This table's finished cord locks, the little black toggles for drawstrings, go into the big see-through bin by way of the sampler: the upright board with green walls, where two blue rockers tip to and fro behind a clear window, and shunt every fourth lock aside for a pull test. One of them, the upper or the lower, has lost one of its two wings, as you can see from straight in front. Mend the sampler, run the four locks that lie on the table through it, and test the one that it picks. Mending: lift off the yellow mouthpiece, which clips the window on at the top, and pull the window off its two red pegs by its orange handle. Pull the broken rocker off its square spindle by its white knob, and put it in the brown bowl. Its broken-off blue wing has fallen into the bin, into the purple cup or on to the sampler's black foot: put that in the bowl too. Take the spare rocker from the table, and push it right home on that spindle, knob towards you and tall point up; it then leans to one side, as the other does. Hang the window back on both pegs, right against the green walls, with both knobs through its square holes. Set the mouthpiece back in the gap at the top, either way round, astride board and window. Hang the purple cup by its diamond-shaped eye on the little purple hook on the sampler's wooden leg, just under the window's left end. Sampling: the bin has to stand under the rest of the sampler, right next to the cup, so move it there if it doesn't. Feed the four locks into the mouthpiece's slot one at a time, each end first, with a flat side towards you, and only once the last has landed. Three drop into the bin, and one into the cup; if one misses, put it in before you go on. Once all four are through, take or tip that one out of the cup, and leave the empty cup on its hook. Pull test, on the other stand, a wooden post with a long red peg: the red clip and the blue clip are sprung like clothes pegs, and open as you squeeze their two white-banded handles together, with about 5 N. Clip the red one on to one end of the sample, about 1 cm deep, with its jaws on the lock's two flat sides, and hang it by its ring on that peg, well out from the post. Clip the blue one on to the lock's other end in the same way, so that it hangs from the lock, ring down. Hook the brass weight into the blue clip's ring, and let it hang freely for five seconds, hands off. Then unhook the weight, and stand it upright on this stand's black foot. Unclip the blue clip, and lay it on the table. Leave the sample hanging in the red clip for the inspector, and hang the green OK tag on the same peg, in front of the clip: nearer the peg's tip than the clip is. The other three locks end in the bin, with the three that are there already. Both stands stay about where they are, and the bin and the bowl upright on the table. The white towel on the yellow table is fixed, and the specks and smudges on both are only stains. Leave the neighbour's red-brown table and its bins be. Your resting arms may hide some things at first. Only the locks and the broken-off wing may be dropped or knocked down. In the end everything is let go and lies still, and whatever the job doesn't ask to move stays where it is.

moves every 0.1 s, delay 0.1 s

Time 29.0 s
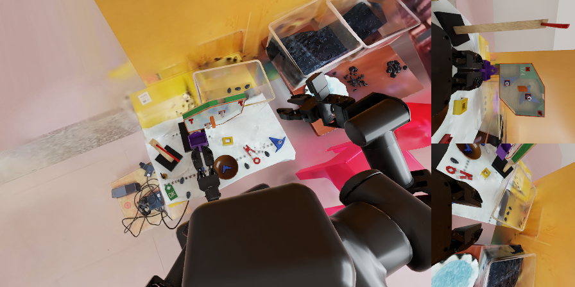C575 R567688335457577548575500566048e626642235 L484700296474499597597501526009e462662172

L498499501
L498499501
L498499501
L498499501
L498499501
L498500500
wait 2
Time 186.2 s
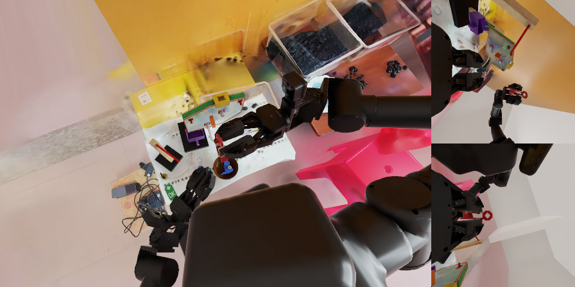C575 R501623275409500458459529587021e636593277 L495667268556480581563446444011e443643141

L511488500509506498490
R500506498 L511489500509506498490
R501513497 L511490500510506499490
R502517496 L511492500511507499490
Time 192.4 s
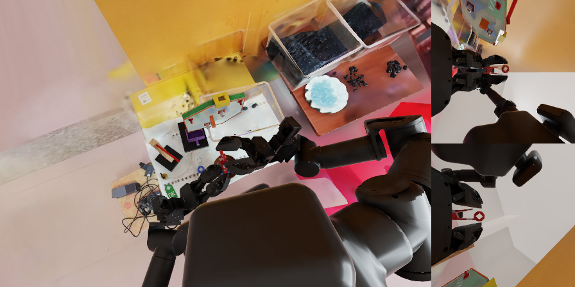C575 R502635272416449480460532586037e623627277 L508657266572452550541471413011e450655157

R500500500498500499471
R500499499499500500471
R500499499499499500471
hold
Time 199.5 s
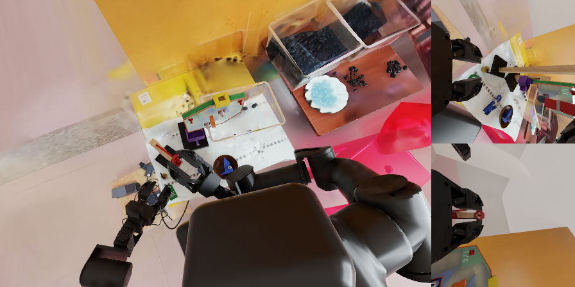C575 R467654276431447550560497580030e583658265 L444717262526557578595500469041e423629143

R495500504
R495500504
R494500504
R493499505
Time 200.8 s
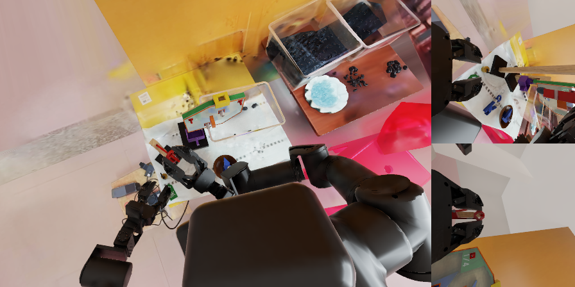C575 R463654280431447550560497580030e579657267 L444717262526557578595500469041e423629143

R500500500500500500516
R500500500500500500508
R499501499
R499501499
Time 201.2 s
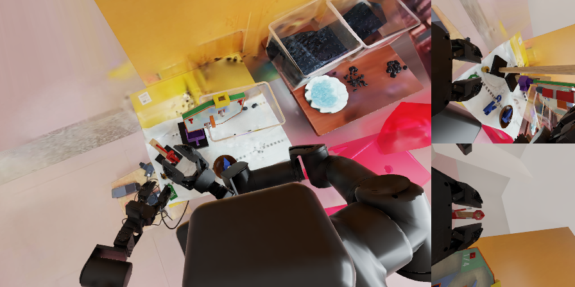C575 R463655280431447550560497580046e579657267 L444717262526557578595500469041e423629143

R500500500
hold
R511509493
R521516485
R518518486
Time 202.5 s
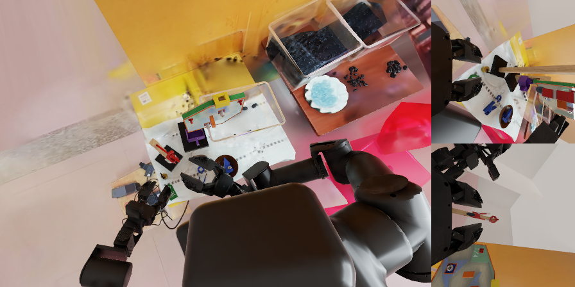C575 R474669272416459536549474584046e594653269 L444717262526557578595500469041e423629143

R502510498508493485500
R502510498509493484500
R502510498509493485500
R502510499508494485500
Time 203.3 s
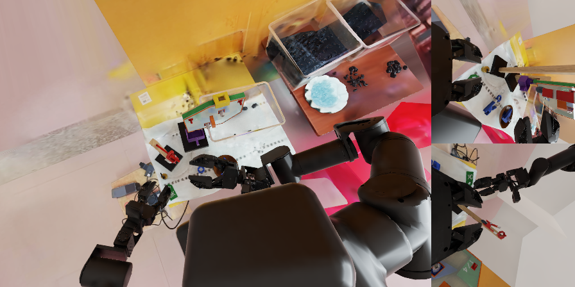C575 R476681270401500511509438578046e610636281 L444717262526557578595500469041e423629143

R502510498508493485500
R502509498508493485500
R502510500509493485500
R502509499509493485500
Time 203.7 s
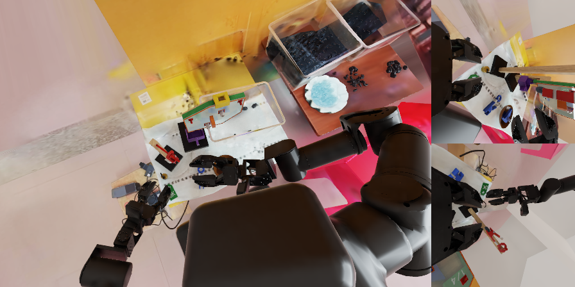C575 R477686269402520503488431571046e612630285 L444717262526557578595500469041e423629143

R502510499509494485500
R502509498509494485500
R502509498508493484500
R501508498508493485500
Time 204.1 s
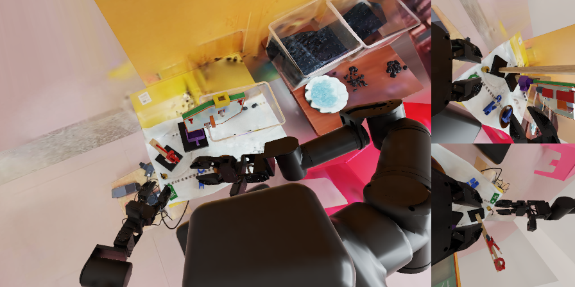C575 R478693269411545498462428559046e611627288 L444717262526557578595500469041e423629143

R501508499509493485500
R501509498508493484500
R501508499508493485500
R501508499509494485500
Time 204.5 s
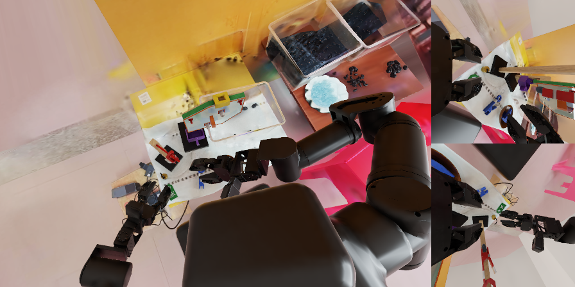C575 R480697268424565496441434546046e604626293 L444717262526557578595500469041e423629143

R502510499509494484500e464495518
R501508497508493485500e460492519
R502509500508493484500
R503510500509493484500
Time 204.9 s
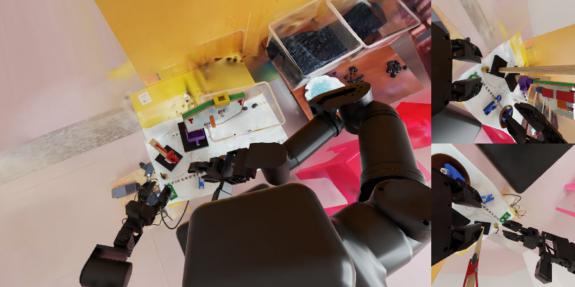C575 R481701268439579498425443534046e592625299 L444717262526557578595500469041e423629143

R502510502509493484500
R503511502509493484500
R502510504509494484500
R503511503509494484500
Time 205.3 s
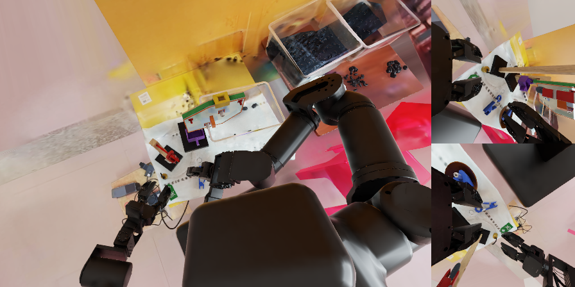C575 R482706267462593503409462518046e572621304 L444717262526557578595500469041e423629143

R502511504509494484500
R503511503509493484500
R502510504510494484500
R502510504509494485500
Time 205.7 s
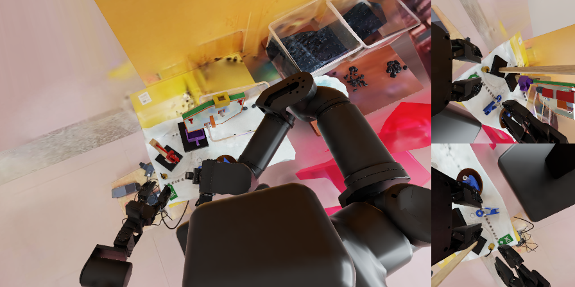C575 R484710267484598512402483506046e553617303 L444717262526557578595500469041e423629143

R501509504507495487500
R502507504506496490500
R501506503506496490500e482504489
R502507502506496489500e483508487
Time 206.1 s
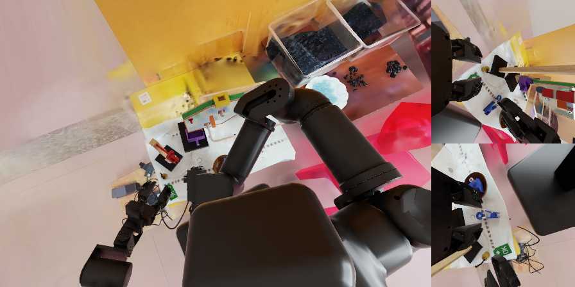C575 R485713268500598521400501498046e540614299 L444717262526557578595500469041e423629143

R502509500505497489500
R501505500503498494500
R500503501
R501501500
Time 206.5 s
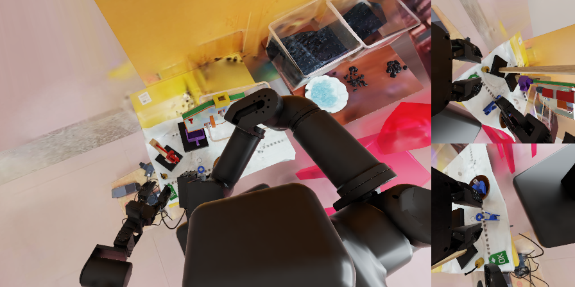C575 R485715268510596526401512494046e535617295 L444717262526557578595500469041e423629143

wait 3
R501508502
R501513504
R501514505
R501509503e511516498
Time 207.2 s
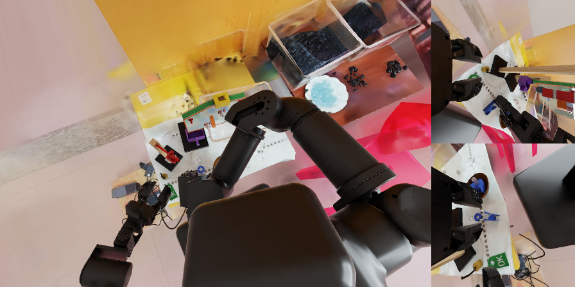C575 R485719269510596526401512494046e536618295 L444717262526557578595500469041e423629143

R501508503e513519498
R502509500
R500507501
R500507502
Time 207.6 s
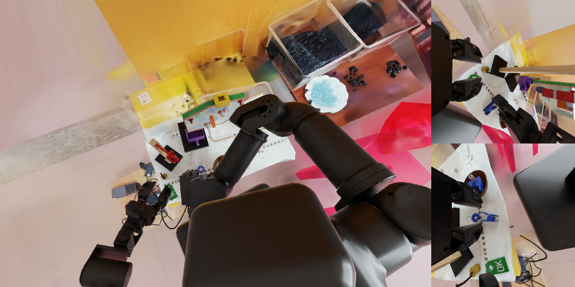C575 R486722270511596527401513494046e539623294 L444717262526557578595500469041e423629143

R500507503e511514497
R501507503e513516497
R502505500
hold
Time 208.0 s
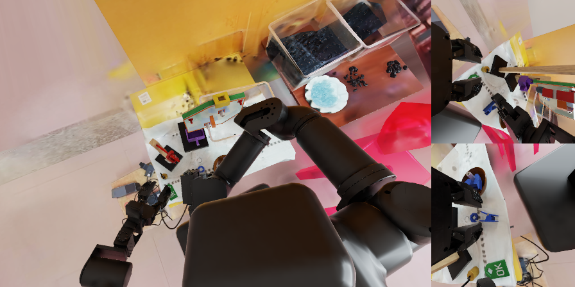C575 R486724271510596527401512494046e542627293 L444717262526557578595500469041e423629143

hold
hold
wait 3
R500500500500500500460
R500500500500500500460
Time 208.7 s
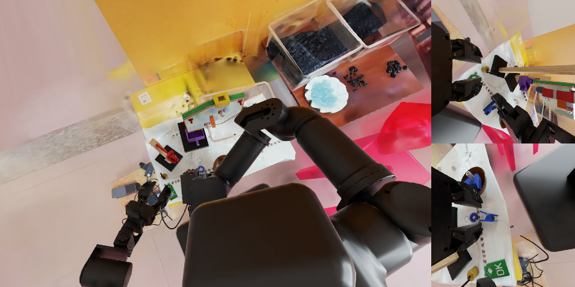C575 R486724271510596526401512494043e542628293 L444717262526557578595500469041e423629143

R500500500500500500461
R502501500500500499480
R502502500500500499480
R502501500500500500480
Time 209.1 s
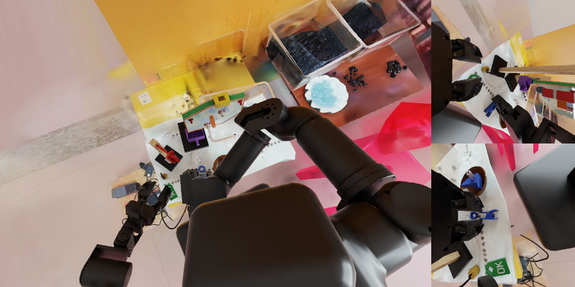C575 R485724271510596527401512494021e542627293 L444717262526557578595500469041e423629143

R501484497
R500467494
R494466493498505506490
R492475495495509512490
R496489496494512514490
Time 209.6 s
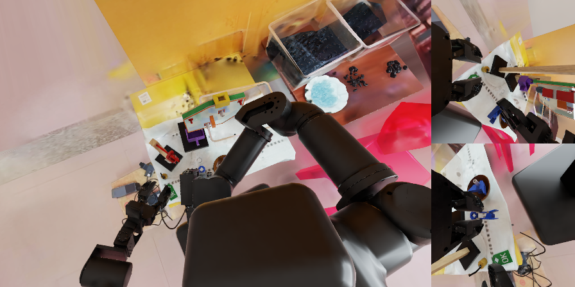C575 R486715269509596526401510497021e543624295 L444717262526557578595500469041e423629143

R496496494493512515490
R498500493493512514490
R498500495493512514490
R497500495493512514490e534522493
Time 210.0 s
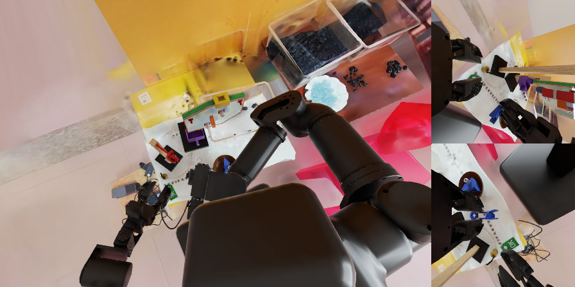C575 R484713269493598518402490515021e554629297 L444717262526557578595500469041e423629143

R497499495493513514490e535523490
R498499494492513514490
R497499494492513515490
R497499495493513514490
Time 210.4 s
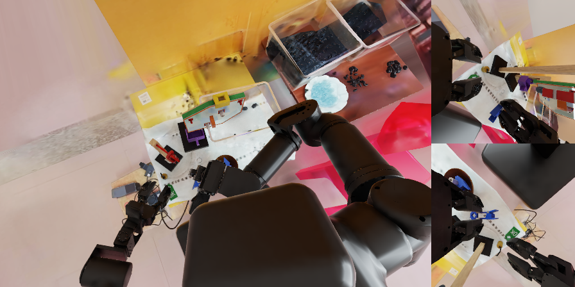C575 R482713268473596511411471535021e569638293 L444717262526557578595500469041e423629143

R498500494493513514490
R498499496493513514490
R499500496492513514490
R497498496493512514490
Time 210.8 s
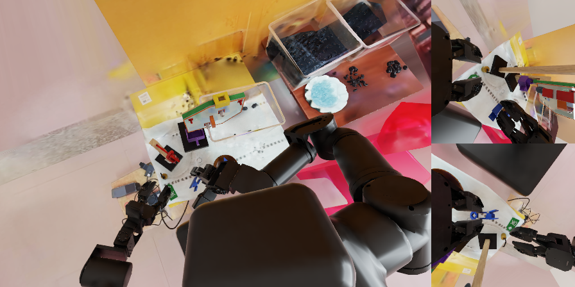C575 R481713267456589510427458553021e582646284 L444717262526557578595500469041e423629143

R498499496493513514490
R497499496493513514490
R498499497492513514490
R498498498493513514490
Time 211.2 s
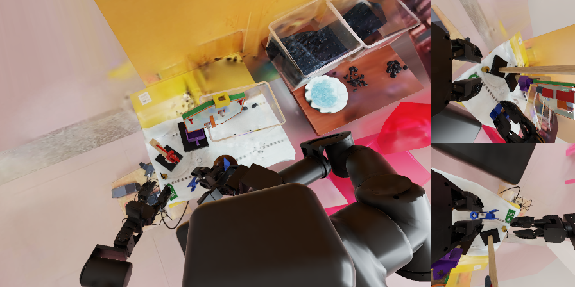C575 R480713266440580511447451569021e595651273 L444717262526557578595500469041e423629143

R499499499493513514490
R499499498493513514490e521499482
R499500501494513514490e517497488
R498499502495513514490
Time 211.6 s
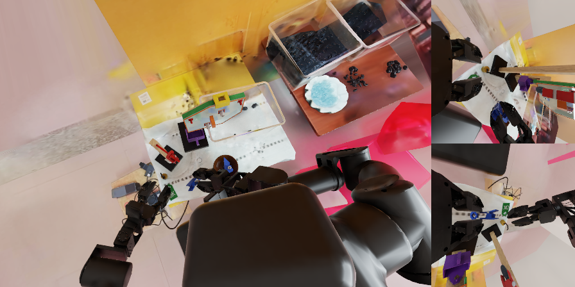C575 R479713265429569515468450580021e604652263 L444717262526557578595500469041e423629143

R499501500494513513490
R500503499493513513490e510498490
R499502500493513514490e506498497
R499502501495512513490
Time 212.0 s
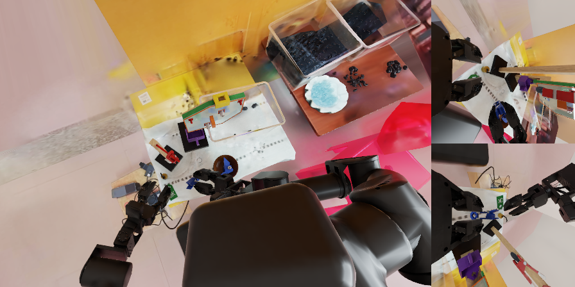C575 R478712265419553526498454589021e609652256 L444717262526557578595500469041e423629143

R499502499494512513490
R499501499493512513490e498503495
R498499502493513513490e494504500
R495496503493512513490
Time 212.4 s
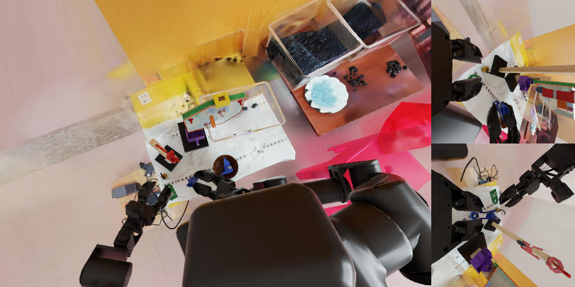C575 R477712266416539537523464590021e610652253 L444717262526557578595500469041e423629143

R494493503492512513490
R494489507491513512490e489506500
R492485511491513511490e487505505
R486476515491511511490
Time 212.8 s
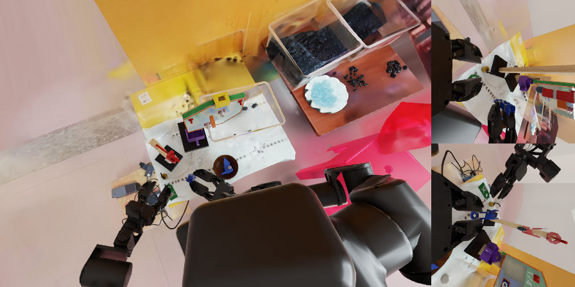C575 R476708268418529549545481587021e606655251 L444717262526557578595500469041e423629143

R484471518489512510490
R482479520492509507490e483504514
R482489514497504504490e481502522
R484497512
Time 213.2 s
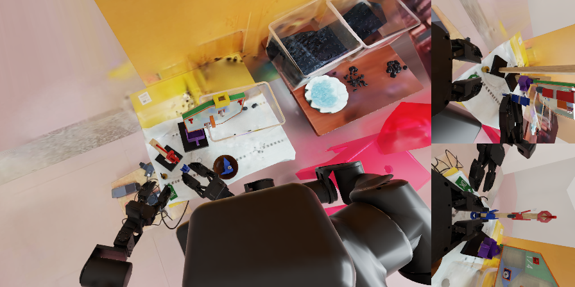C575 R470701275422527556558497582021e601656254 L444717262526557578595500469041e423629143

R487498508499500501490
R490499507e487499517
R492498507e487497520
R491497506501500501490
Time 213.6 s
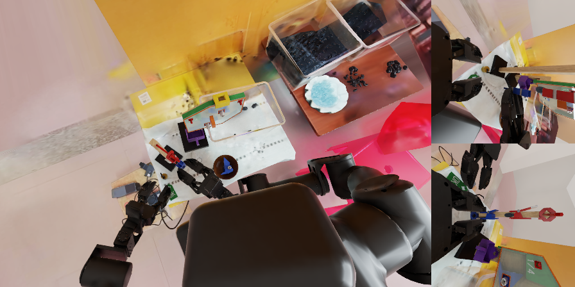C575 R466701278422527557559499581021e596657259 L444717262526557578595500469041e423629143

R493499505
R493499505500501501490
R493499505e489498513
R495497504e491497513
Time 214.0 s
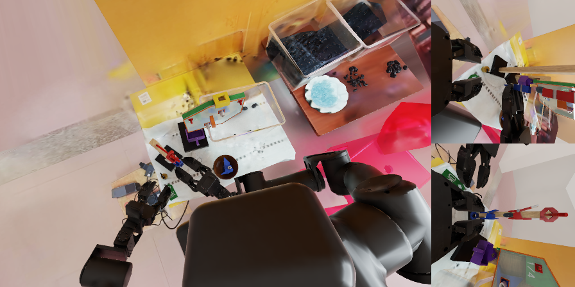C575 R464701280422527557559500581021e593657262 L444717262526557578595500469041e423629143

R496497501
R498499499
hold
R499498500
